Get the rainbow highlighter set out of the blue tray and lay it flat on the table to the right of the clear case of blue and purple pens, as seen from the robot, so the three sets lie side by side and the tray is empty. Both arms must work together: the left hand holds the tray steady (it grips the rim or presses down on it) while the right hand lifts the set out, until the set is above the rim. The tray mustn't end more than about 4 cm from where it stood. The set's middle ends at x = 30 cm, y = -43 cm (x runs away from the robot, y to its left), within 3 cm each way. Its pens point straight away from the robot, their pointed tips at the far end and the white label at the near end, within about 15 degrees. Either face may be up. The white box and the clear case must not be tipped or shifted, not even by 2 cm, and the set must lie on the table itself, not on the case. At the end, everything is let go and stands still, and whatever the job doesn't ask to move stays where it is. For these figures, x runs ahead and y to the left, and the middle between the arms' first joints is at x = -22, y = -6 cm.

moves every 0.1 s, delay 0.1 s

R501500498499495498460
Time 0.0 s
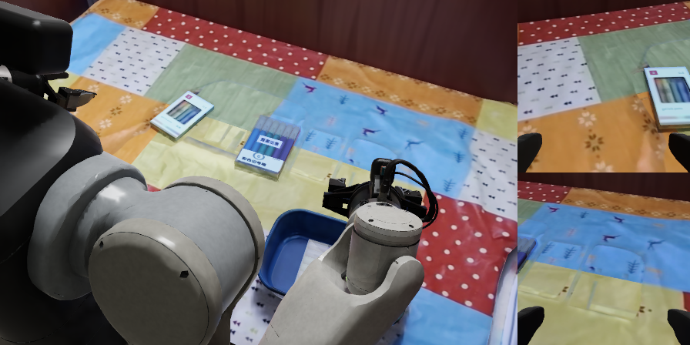C552 R542674376513556582599501483083e481666275 L411677440554558561575500434083e367665327

R502499497499490495460
R505501494498486493460
R505502493497483493460
R506502492496483492461
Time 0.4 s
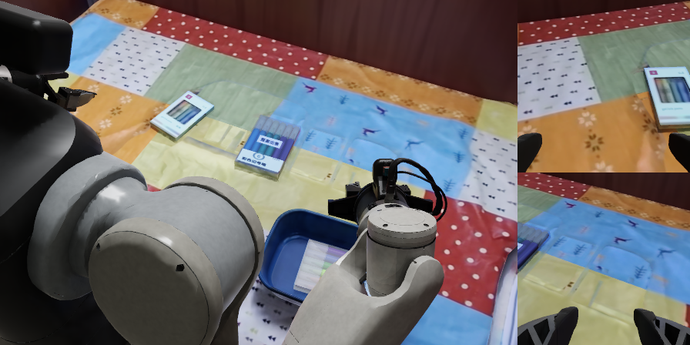C552 R543674375502557582600492503024e489663271 L411677440554558561575500434083e367665327

R506501492497483492476
R505501492497483492495
R505502491497483492500
R504501492497483493500
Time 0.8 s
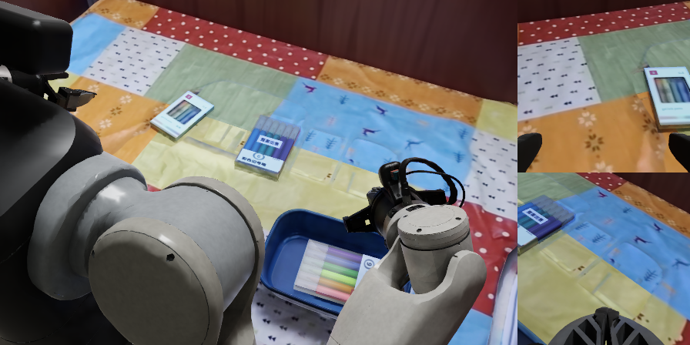C552 R544674372488561578594481529000e501658267 L411677440554558561575500434083e367665327

R505501491497484493500
R505500492498483492500e531475487
R505500492498483492500e532471485
R504505489496483492500
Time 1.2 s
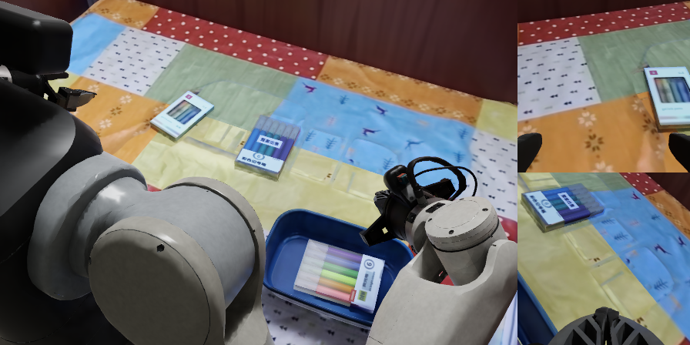C552 R546673369477565572581471551000e512651264 L411677440554558561575500434083e367665327

R503504489496483492500
R503502490497483492500e526472493
R503500491498483493500e527467492
R503504487496483493500
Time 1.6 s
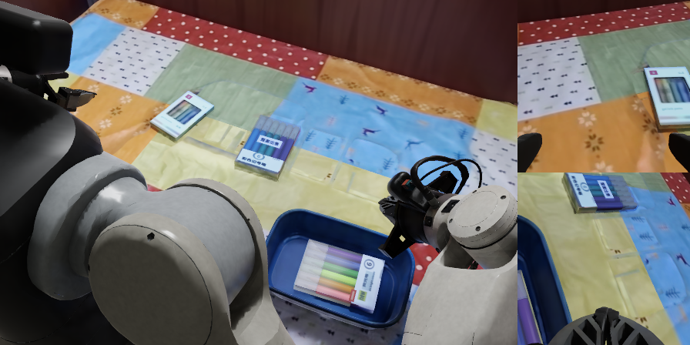C552 R547673365468571563561465571000e522641262 L411677440554558561575500434083e367665327

R503505487496483492500
R502503489497483492500e520472499
R502502490497483492500e520467498
R503503487496483492500
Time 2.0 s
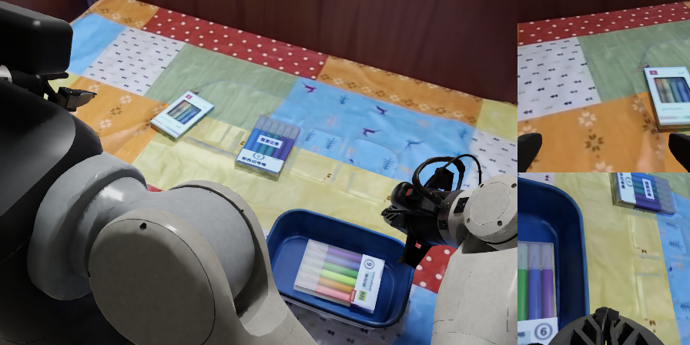C552 R548674361462577551537462585000e530631261 L411677440554558561575500434083e367665327

R503503486497483493500
R502502487497483493500
R502503488497483492500e513472502
R502502488497482492500e513469501
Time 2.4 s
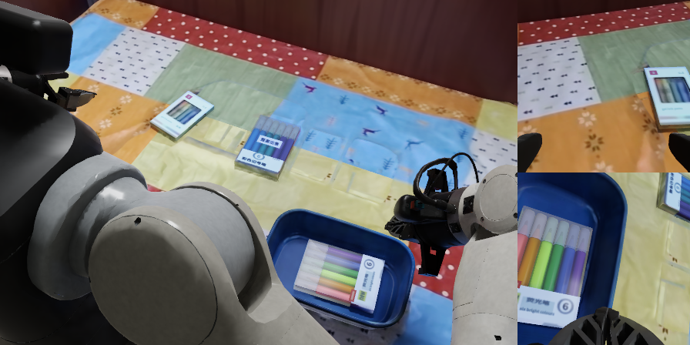C552 R549675356461583538510462592000e535623262 L411677440554558561575500434083e367665327

R501504485496482492500
R502504485497483492500
R502502487498483492500
R501501493498490495500e505484501
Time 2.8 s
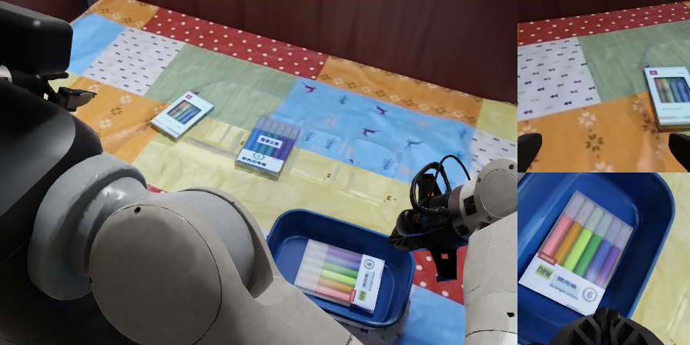C552 R549676350462589525482467592000e538616263 L411677440554558561575500434083e367665327

R500501494498492496500e504483501
R500503490498490496500
R500503491498491496500
R501501494499493497500
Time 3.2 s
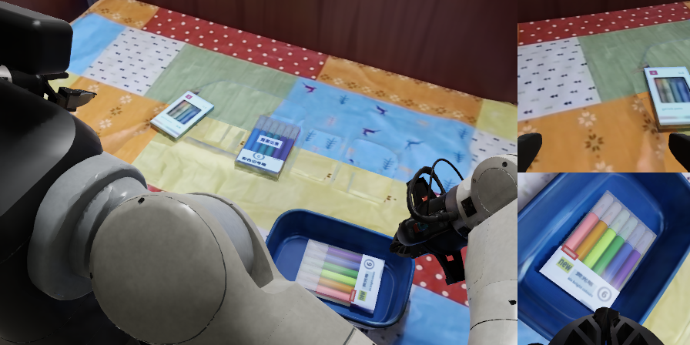C552 R549676347465592519469470590000e539612263 L411677440554558561575500434083e367665327

R500501495499493497500
R500501494499494497500e502490500
R500501494499493497500e502488500
R500502493498494497500
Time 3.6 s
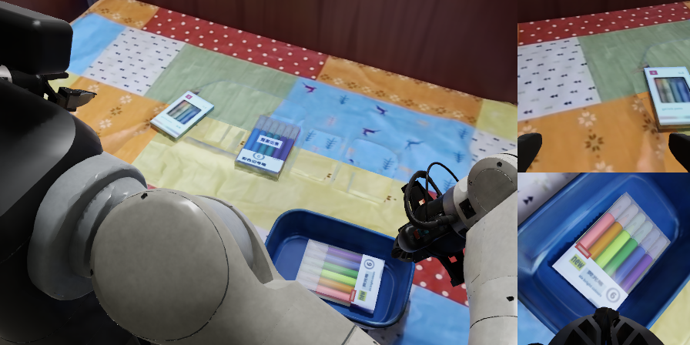C552 R550676346467593515459472587000e539610263 L411677440554558561575500434083e367665327

R500502496499497498500
hold
hold
hold
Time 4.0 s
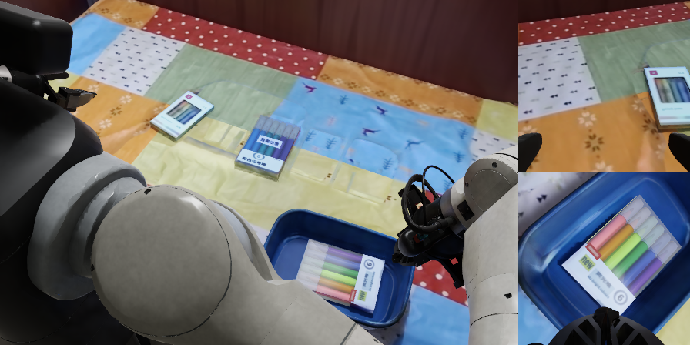C552 R550677345469594513457474586000e540609263 L411677440554558561575500434083e366664327

hold
L509498494502505502460
L519497488504510504460
L527496482505514506472
L530495480506516506491
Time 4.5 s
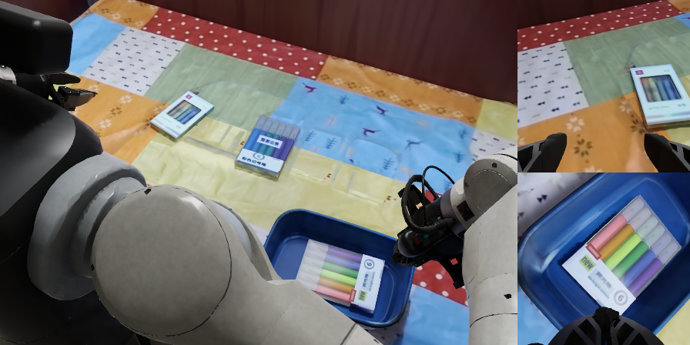C552 R550677345469594513456474586000e540609263 L417676436558558557566506426044e364663327

L520496486504511504500
L519497486503511504500
L525496482505515506500
L519496486504511504500
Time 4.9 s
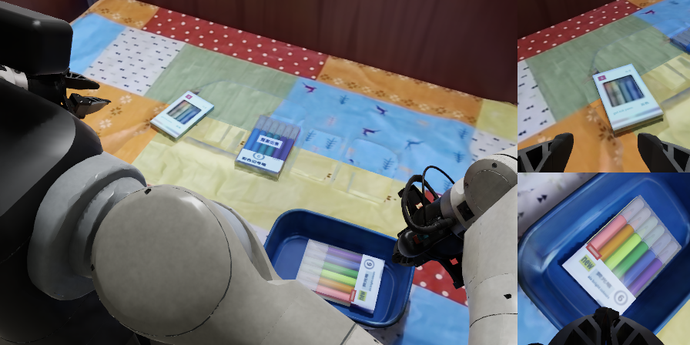C552 R550677345469594513456474586000e540609263 L427675430564559549550516415043e358661328

L519497485504510504500
L525497481505514506500
L519496485504511504500
L519496486504511504500e495500510
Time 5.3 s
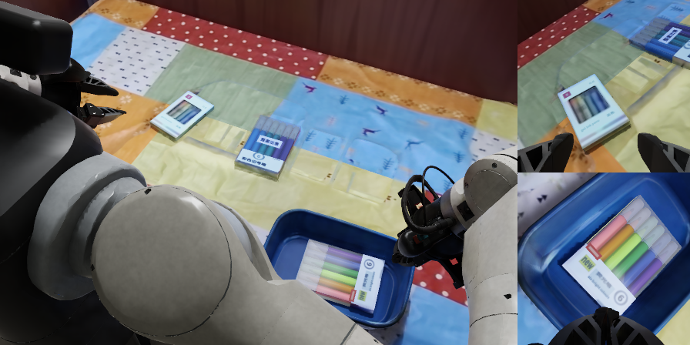C552 R550677345469594513456474586000e540609263 L435673424568560542536523410043e353659332

L525496481506515506500e492499517
L519495487504511503500
L518497486504511504500
L524497481505515506500
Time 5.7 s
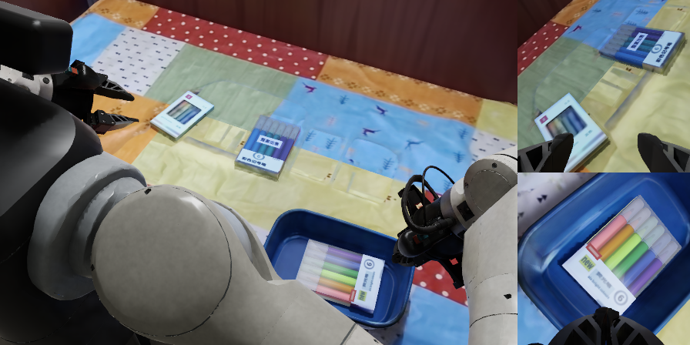C552 R550677345469594513456474586000e540609263 L442672418570563534518531407043e351659338

L518497486504510504500
L517497487504510504500
L523497481506514506500
L527495477507517506500
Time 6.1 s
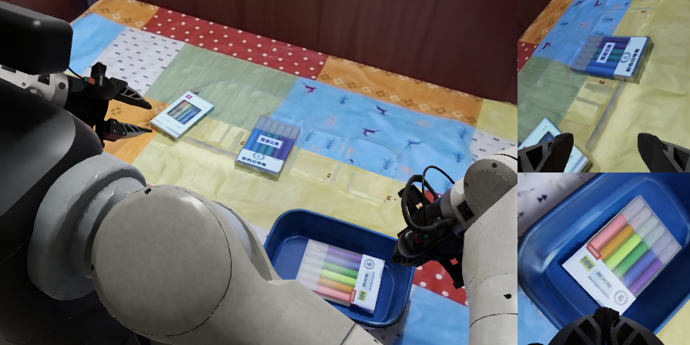C552 R550677345469594513456474586000e540609263 L451671411571566525498538408043e349658349

L527496477507517506500
L526497477507517507500
L526497477507517507500
L525498479507517507500e519501538
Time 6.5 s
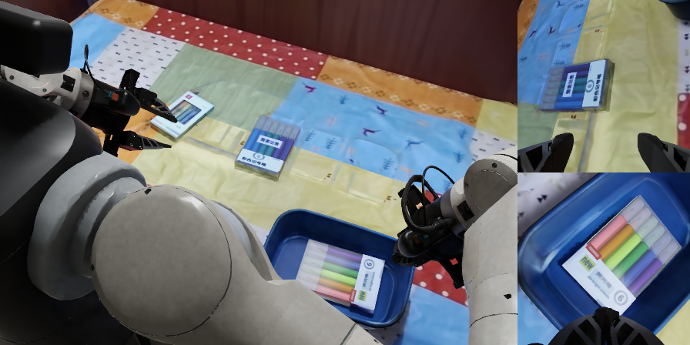C552 R550677345469594513456474586000e540609263 L462670401569571514471545415043e351657365

L524499480506517507500e523501538
L524499480506517506500
L523500481507517506500
L523501480507518507500
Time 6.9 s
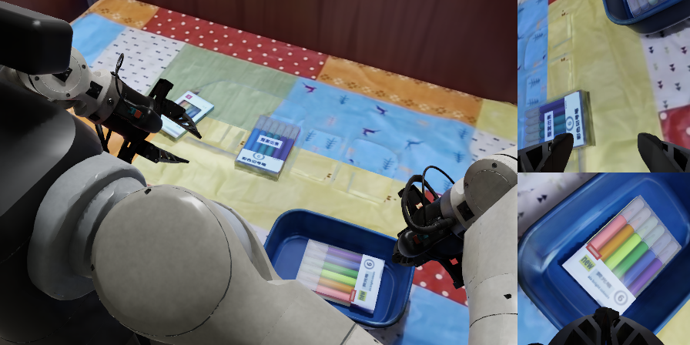C552 R550677345469594513456474586000e540609263 L472670392564577504447548430043e361656381

L522501481507518507500e530488540
L521502482507517507500e529483539
L520503483507517507500
L520503483506517507500
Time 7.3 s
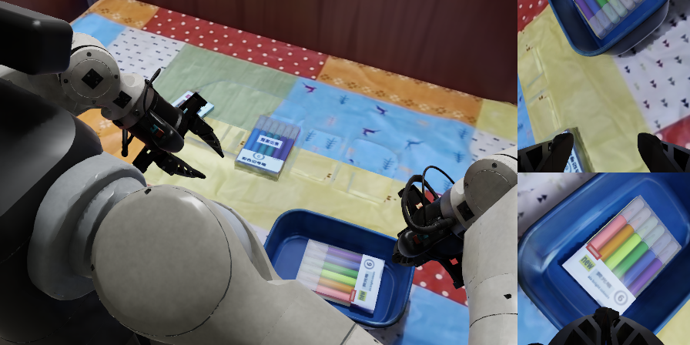C552 R550677345469594513456474586000e540609263 L480671384556583496427547451043e373651395

L519504484506517507500e533482526
L518505485507517507500e532478527
L517506487507517507500
L515507486506517507500
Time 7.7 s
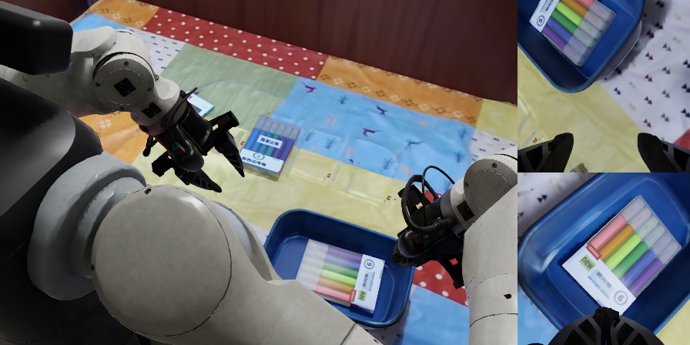C552 R550677345469594513456474586000e540609263 L488673377546588491413543475043e388645404

L515508486507517507500e532478515
L514509487507517507500e532474516
L514509490507517507500
L512510490506517507500
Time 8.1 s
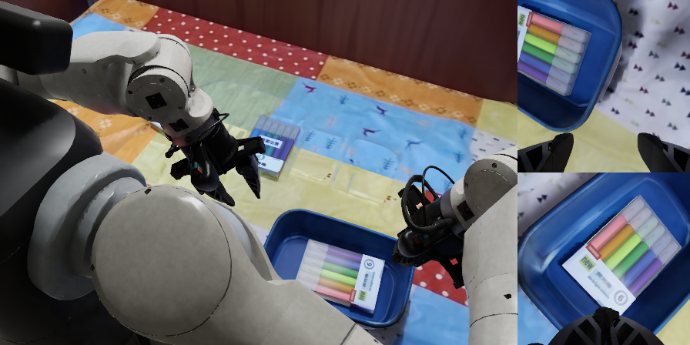C552 R550677345469594513456474586000e540609263 L494676371535593490406535502043e401637408

L511511489506517507500e530477506
L510513491507517507500e530472507
L510513494508517507500
L510519492505511505500
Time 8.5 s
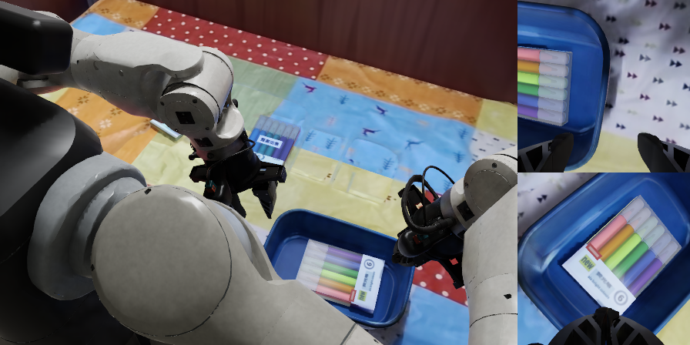C552 R550677345469594513456474586000e540609263 L498681366523597491408524529043e413630409

L509523492502505503500
L508522493501503502500e513488500
L506515495e512480504
L503512501
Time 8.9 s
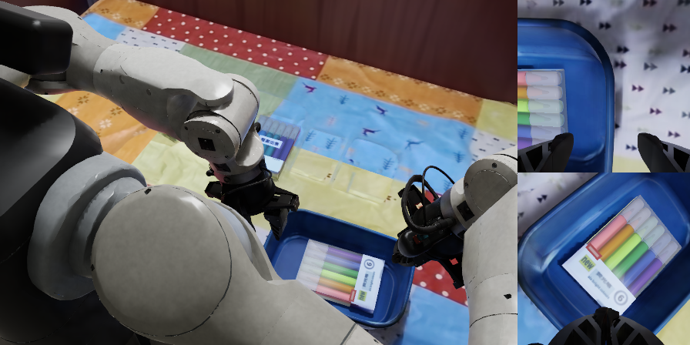C552 R550677345469594513456474586000e540609263 L501689363520598492409521535042e419628408

L501513500
L501511499
L501509499e505489502
L501508499e505485503
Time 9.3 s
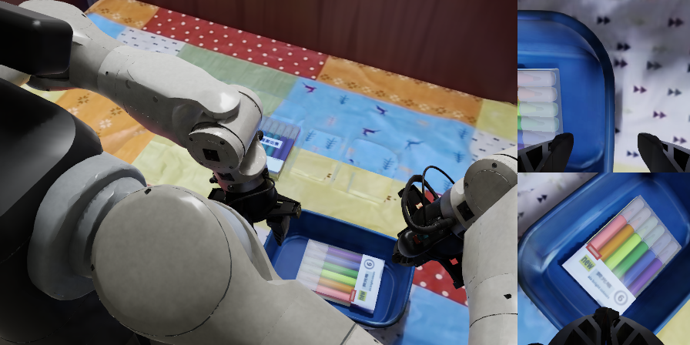C552 R550677345469594513456474586000e540609263 L501693362519598491409521535042e420626408

L501506502
L501505500
L501505500500500500474
L500505499500501500474
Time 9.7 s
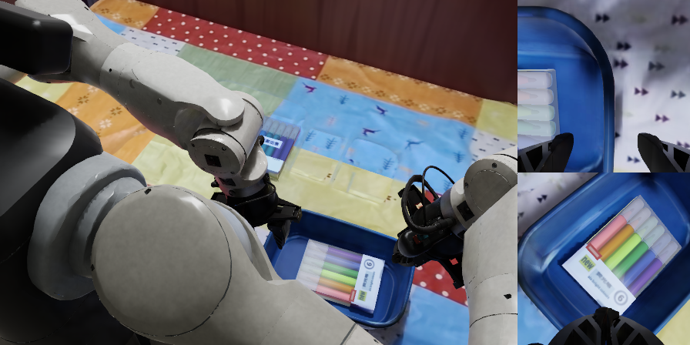C552 R550677345469594513456474586000e540609263 L502695363520598492409521535032e422623409

L500504500500501500484e503493501
L500502500500500500481e503490502
L500500502501500500483
L500500500500500500494
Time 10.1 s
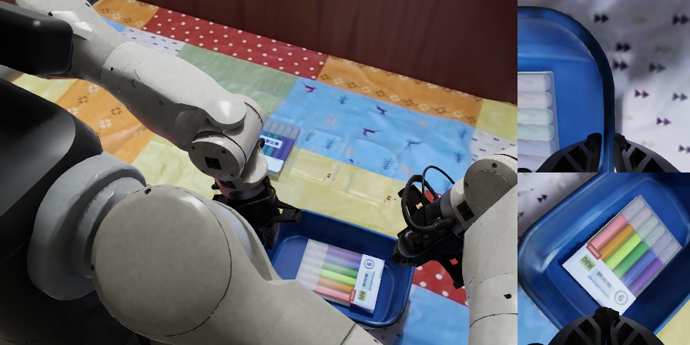C552 R550677345469594513456474586000e540609263 L502696363519598492409521536004e422621409

hold
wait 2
R500504501500495498500
R500508503500491496500
R498512503499487494500
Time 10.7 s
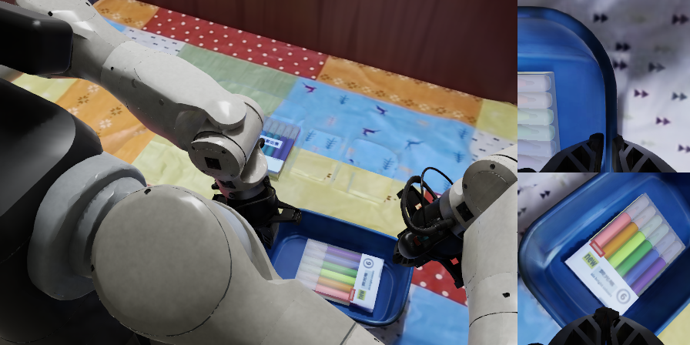C552 R550679345471595511450475583000e540609264 L502696363519598492409521536004e422621409

R498514503499485492500
R498515503500485492500
R498516503500485493500
R498517503499485493500e506492509
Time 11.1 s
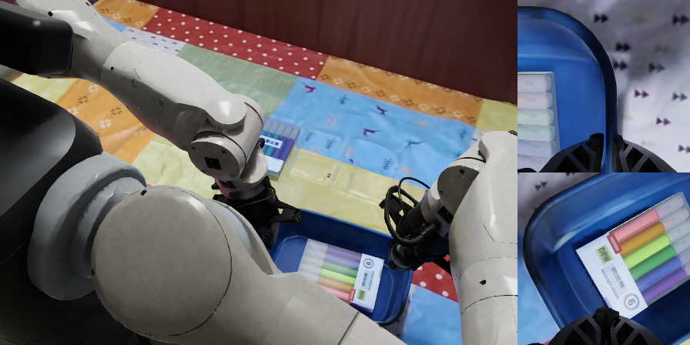C552 R550685346480598505431482571000e542607267 L502696363519598492409521536004e422621409

R499517503499484492500
R498518500499484492500
R497519499499485493500
R497520499499485493500
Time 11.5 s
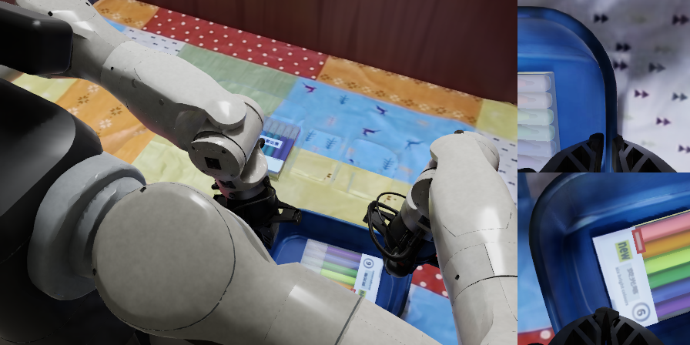C552 R550692347492600502416492554000e545605271 L502696363519598492409521536004e422621409

R498521499499484493500
R498522499499488495500
R498522499499493497500
R499519498499497499500
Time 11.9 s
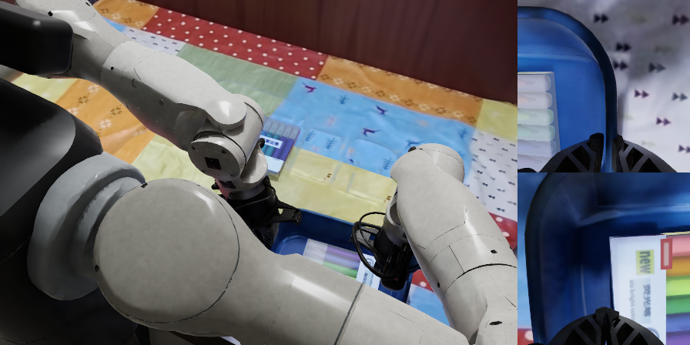C552 R550700348500600501408499538000e546603274 L502696363519598492409521536004e422621409

R499516498
R496512500502500507500
R492509502506500515500
R489506500507501518500
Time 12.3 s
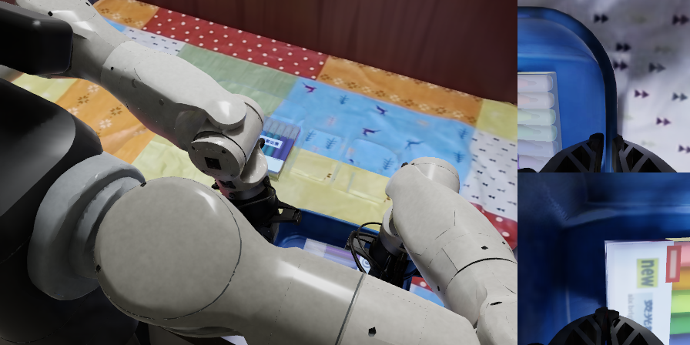C552 R547705349489599506408487536000e547603276 L502696363519598492409521536004e422621409

R485504499506501518500
R483502499506501518500
R485502499506501518500
R487502499506501517500
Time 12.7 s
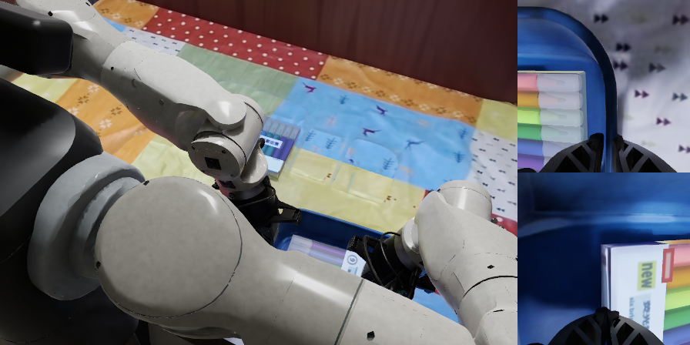C552 R540705350462591516415459534000e547603275 L502696363519598492409521536004e422621409

R488503500506501517500
R492497499504500511500
R493492498501500506500
R492483501503501506500
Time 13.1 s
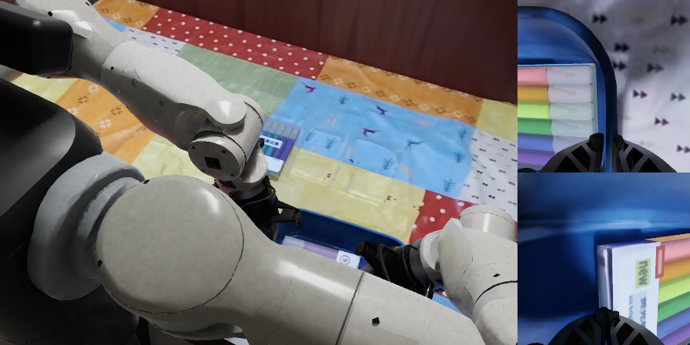C552 R538705349450584521423445532000e547603275 L502696363519598492409521535004e422621409

R491477504506501508500
R489473505509503509500
R487471506510504508500
R487473506511505509514e483515473
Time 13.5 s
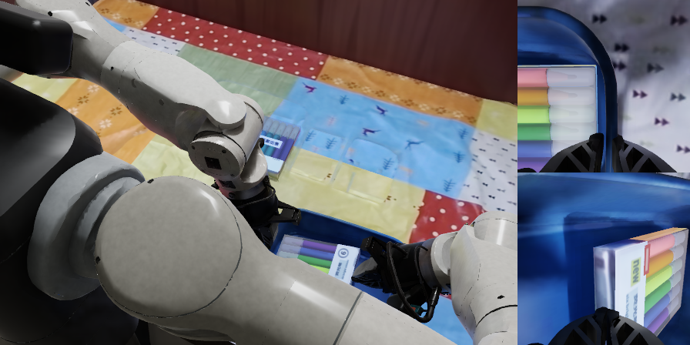C552 R536696350443576532430435530000e543606268 L502696363519598492409521535004e422621409

R487476506512506509509e483514477
R486480506512507511517
R483481506512506512511
R481484505511506513511
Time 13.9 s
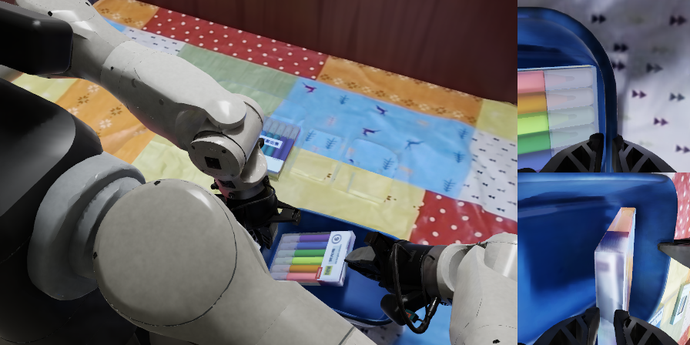C552 R532686352438561550442422523017e537610260 L501696363519598492409520535004e422621409

R480487503510507513505
R481491502508506512500
R482494502506506511500
R485489503502503504515
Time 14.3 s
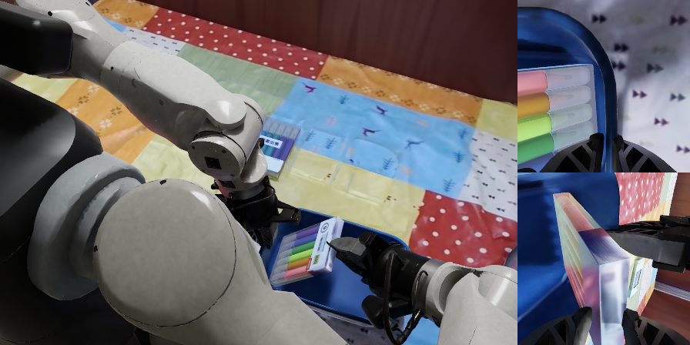C552 R526681355435542563458411517021e533612255 L502696363519598492409521535004e422621409

R487485502499500498515e488499488
R491490503497499492510e490496489
R495500503496500488500
R497508501496500487500
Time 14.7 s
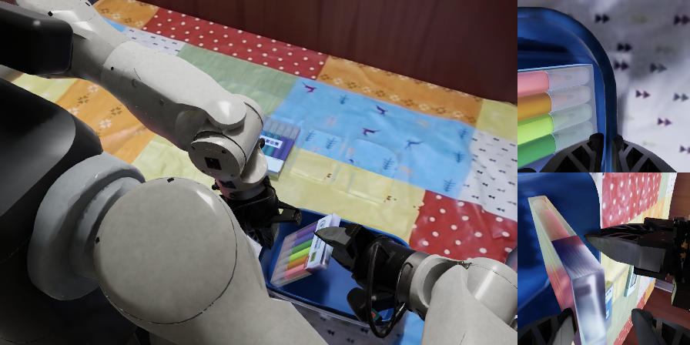C552 R523679355440552561449416521037e529612252 L502696363520598492409521535004e422621409

R499511500495500487500
R500512500495500488493
R500511500496500490493
R503509499498500494465
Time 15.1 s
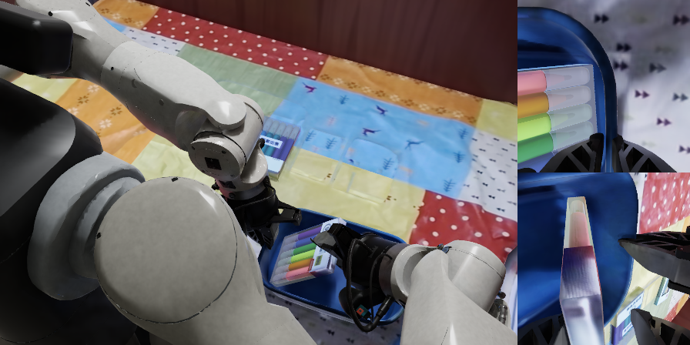C552 R523684355451566557435429527031e527612250 L502696363520598492409521535004e422621409

R506506498500500499469
R505504498500500500482
R502502499500500500484
R506491498500501499484
